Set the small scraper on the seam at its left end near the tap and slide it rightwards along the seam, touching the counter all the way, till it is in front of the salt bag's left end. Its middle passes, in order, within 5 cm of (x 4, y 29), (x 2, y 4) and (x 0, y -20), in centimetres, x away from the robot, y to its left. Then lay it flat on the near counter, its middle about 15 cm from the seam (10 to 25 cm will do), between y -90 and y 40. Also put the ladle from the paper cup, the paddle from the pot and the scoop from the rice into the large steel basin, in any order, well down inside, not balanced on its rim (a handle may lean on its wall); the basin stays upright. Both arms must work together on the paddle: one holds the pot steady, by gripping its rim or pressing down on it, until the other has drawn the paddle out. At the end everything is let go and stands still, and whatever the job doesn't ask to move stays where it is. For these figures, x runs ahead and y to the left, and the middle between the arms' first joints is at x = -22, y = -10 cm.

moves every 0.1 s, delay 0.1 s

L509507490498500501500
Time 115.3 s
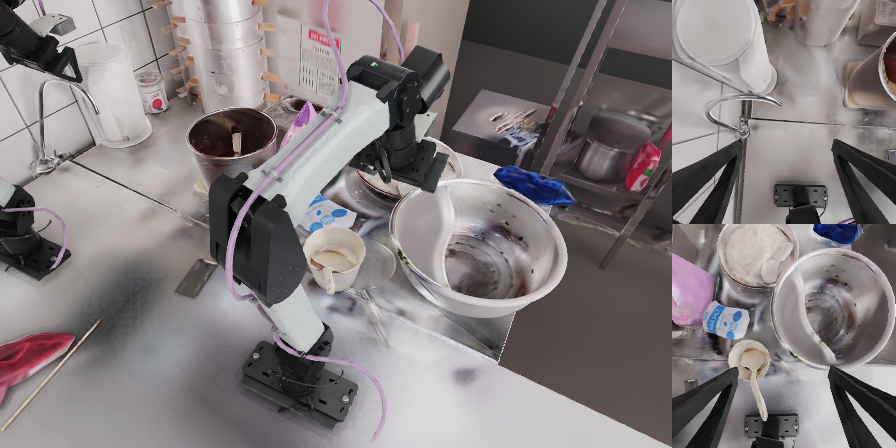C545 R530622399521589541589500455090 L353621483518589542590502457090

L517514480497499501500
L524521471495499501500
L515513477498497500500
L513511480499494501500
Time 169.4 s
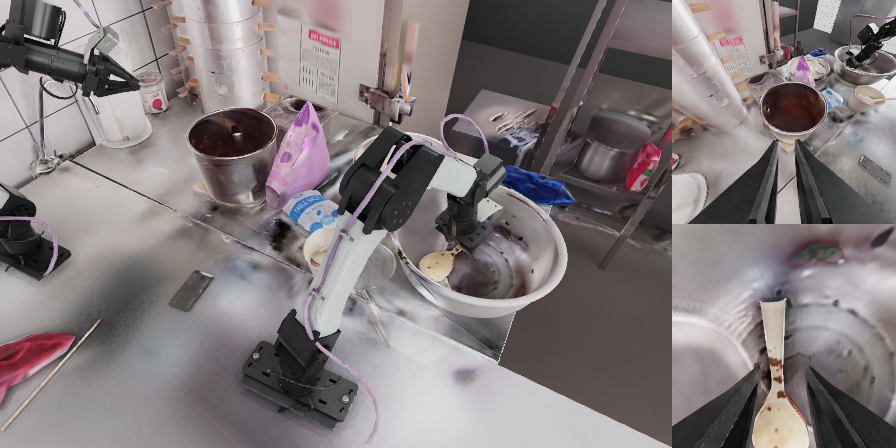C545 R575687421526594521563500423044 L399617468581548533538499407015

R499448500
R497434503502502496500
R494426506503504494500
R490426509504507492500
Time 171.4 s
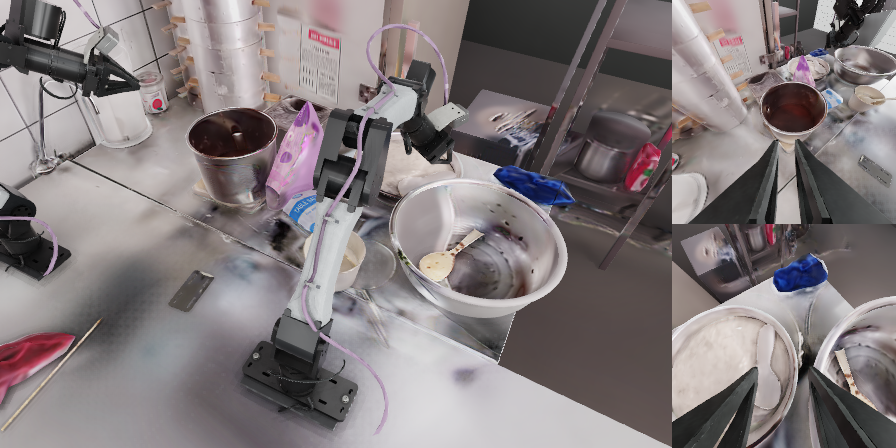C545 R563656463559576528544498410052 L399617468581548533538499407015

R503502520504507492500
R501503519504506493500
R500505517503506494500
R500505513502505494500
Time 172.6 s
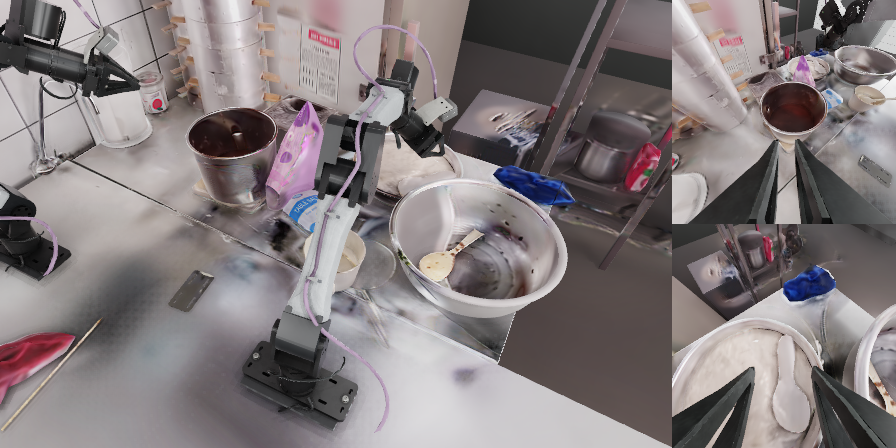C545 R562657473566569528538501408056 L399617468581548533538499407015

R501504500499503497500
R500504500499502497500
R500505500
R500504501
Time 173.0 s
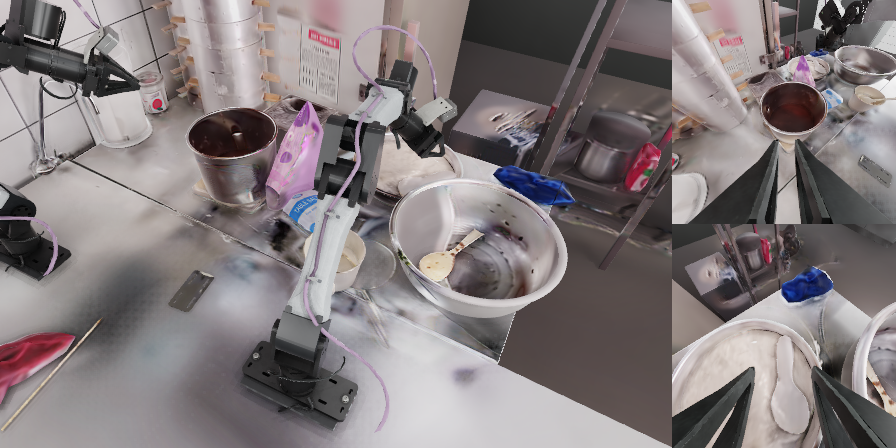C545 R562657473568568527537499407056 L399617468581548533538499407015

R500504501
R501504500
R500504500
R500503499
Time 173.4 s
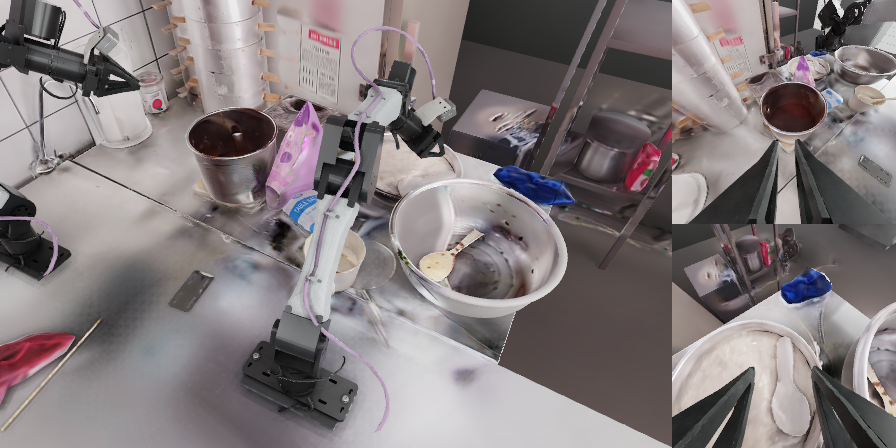C545 R562658473569568526536499407056 L399617468581548533538499407015

R499502499
hold
hold
R500498500
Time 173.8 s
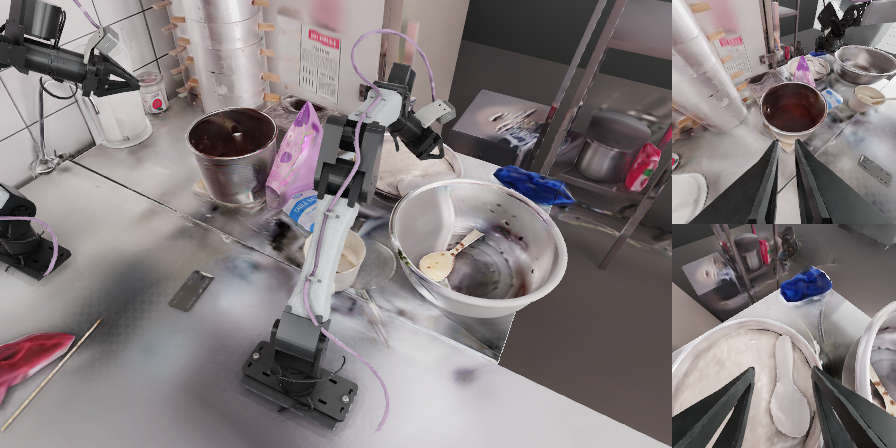C545 R562659473569568526536499407056 L399617468581548533538499407015

R500498500
R500498500
R500498500
R500498500
R500498500
R500498500
R500498500
R500498500
R500498500
R500498500
R503508502500500501500
R507519504500499502500
R511529505499499503500
R512539506498499504500
R514547505497499504500
R516545504497499504500
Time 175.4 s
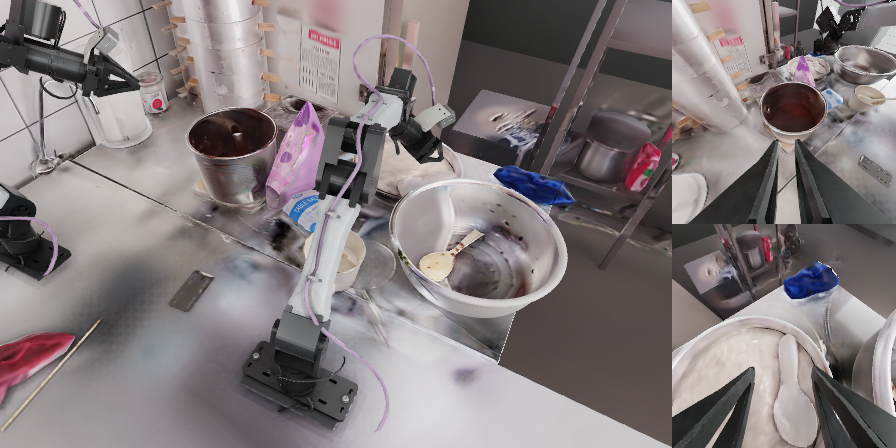C545 R564667475566570526537499407056 L399617468581548533538499407015

R514536505
R511531505
R508525505
R506523503
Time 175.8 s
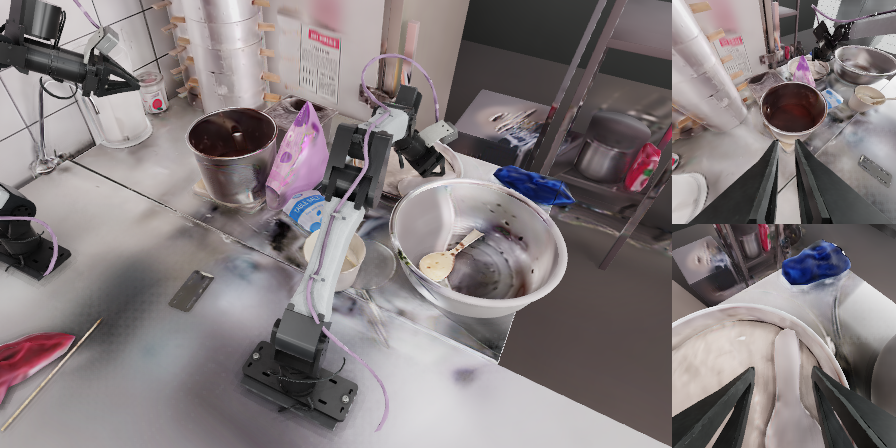C545 R566675476565571526538500407056 L399617468581548533538499407015

R506525501
R505526499
R505525499
R505524498
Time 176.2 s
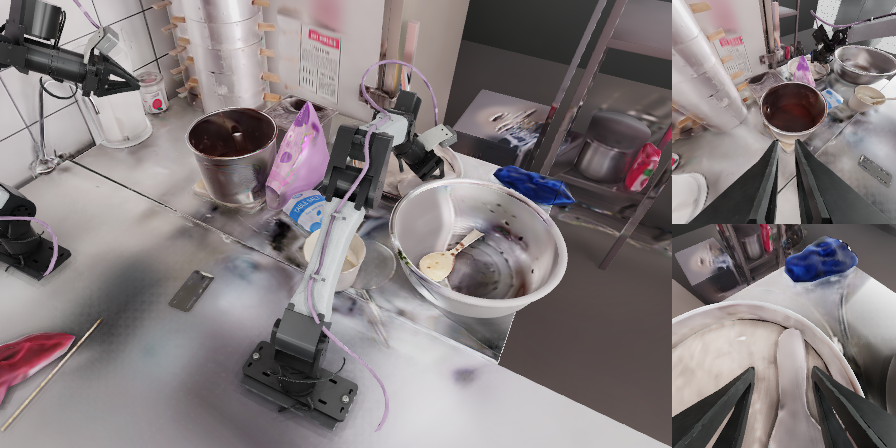C545 R566678476565571527538500408056 L399617468581548533538499407015

R505523498
R505523498
R504522497
R505520497
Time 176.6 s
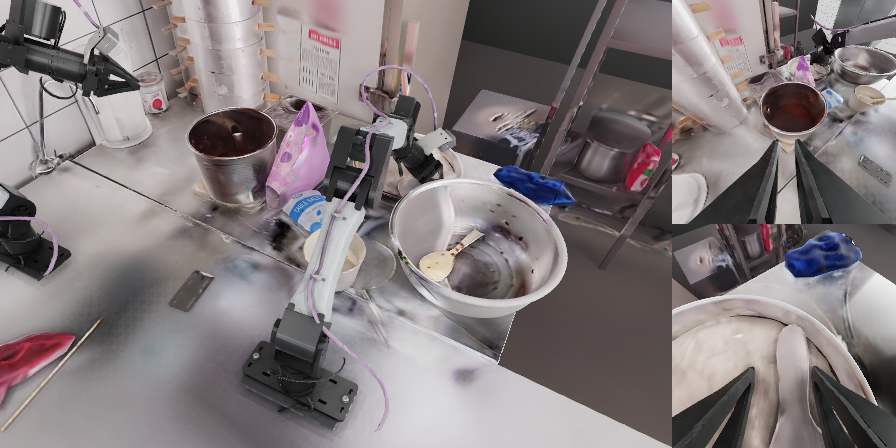C545 R566681477565571527538501408056 L399617468581548533538499407015

R504517497
R504515497
R504515497
R504515497
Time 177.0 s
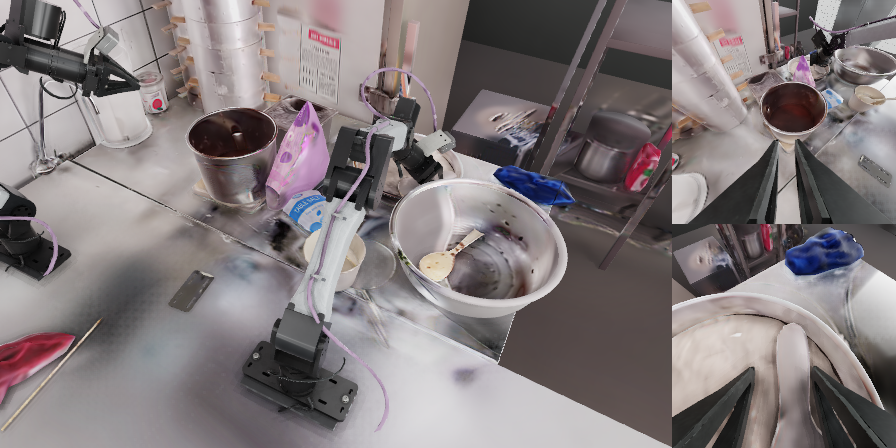C545 R567682477565570528538501408056 L399617468581548533538499407015

R504514497
R502511496
R501511496497500502500
R500511496497500502500
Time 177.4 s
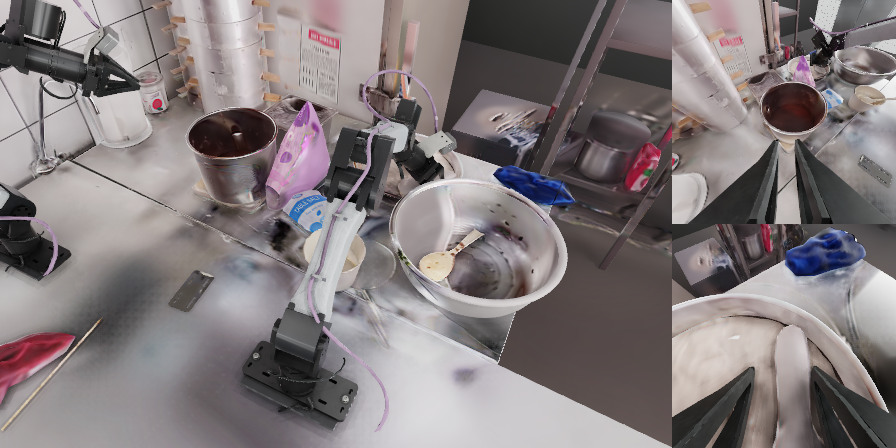C545 R568682477566570528538501408056 L399617468581548533538499407015

R500511496497500502500
R499510495497500502460
R499511495497500502460
R498510495497500502461
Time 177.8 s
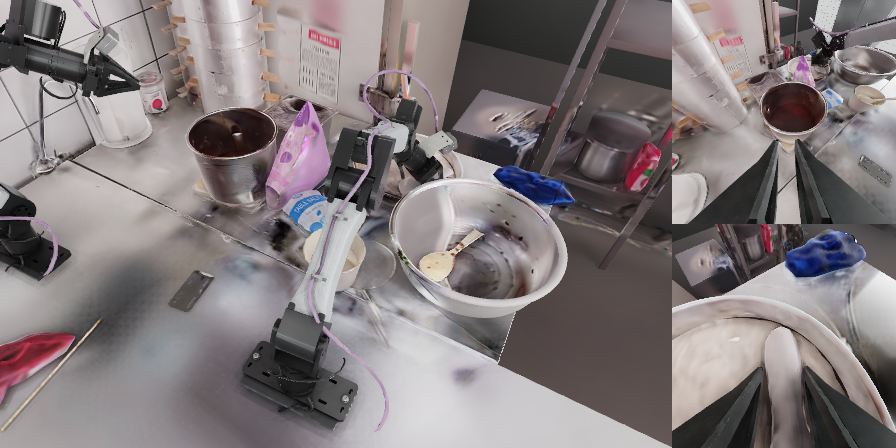C545 R568682477566570528538501408036 L399617468581548533538499407015

R498510495497500502465
R498510495497500502465
R498510495497500502465
R498510495497500502490
R498510495497500502490
R498510495497500502490
R498510495497500502490
R498510495497500502490
R498510495497500502490
R498510495497500502490
R498510495497500502490
R498503495497500502490
R498496495497500502490
R498485495497500502490
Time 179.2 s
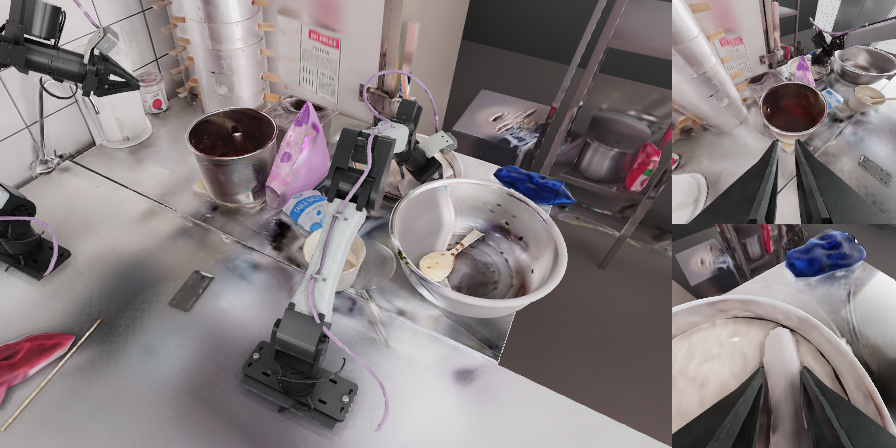C545 R568682477566570528538501408036 L399617468581548533538499407015

R498474495497500502490
R498461495
R498447498501500498490
R498432501504500495490
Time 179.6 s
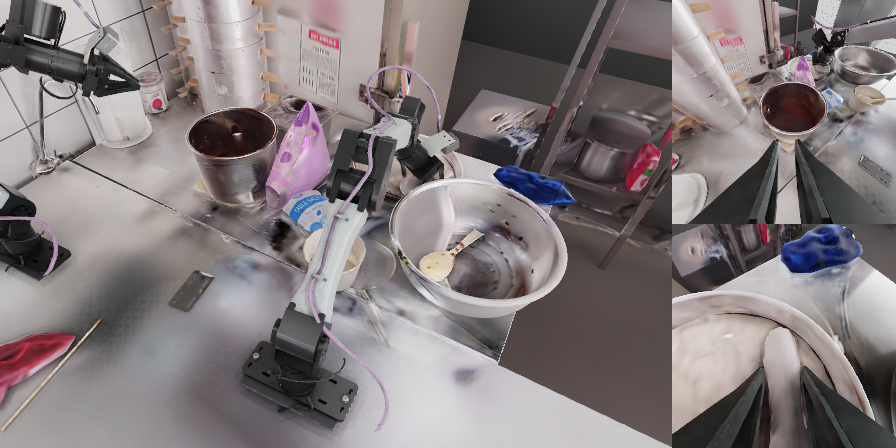C545 R568680475563574524538497408036 L399617468581548533538499407015

R497421501506500492490
R498425503507500492490
R499414503509501489490
R500419503510501490490
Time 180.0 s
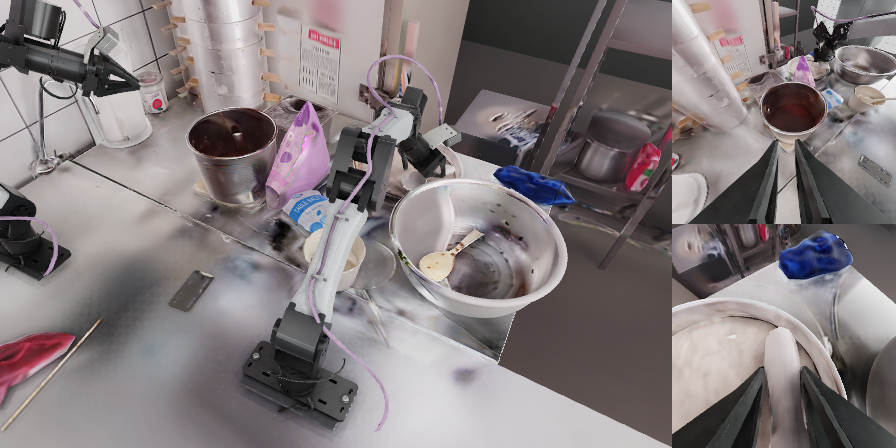C545 R568675474563575522539494408036 L399617468581548533538499407015

R500423504511501490490
R500413503512501489490
R500419504511501489490
R500423504511501490490
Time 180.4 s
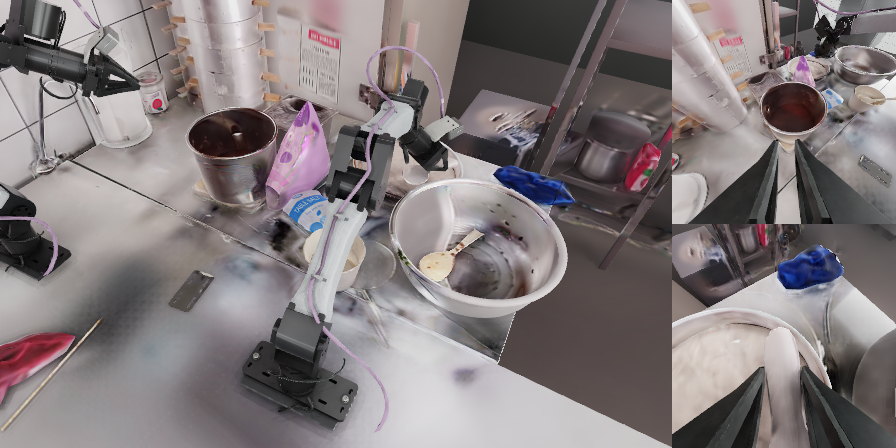C545 R568669473565573522539494408036 L399617468581548533538499407015

R501419496511500490490
R500425495510500490490
R499429497510500491490
R500424494511499490490
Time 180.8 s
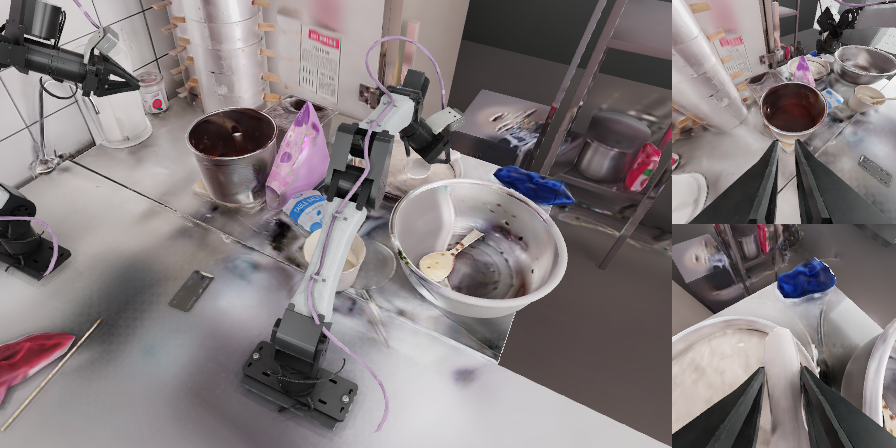C545 R568662472566571524540494408036 L399617468581548533538499407015

R506433481510496492490
R511436468509493493490
R517435464512492494490
R520434468514490494490
